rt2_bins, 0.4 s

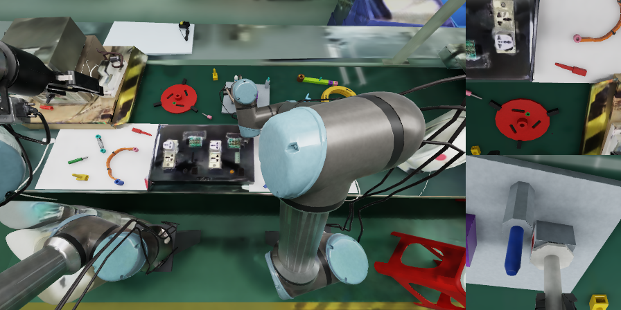R 678 -11 98, 69 9 -72, -13 99 0, 16. L 379 368 416, 48 1 -88, -1 100 0, 87. Camera 76 1 753, 38 0 -93, 1 -100 0

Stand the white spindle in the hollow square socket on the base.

0 128 128 128 128 128 128 171 128 128 128 128 128 128 1
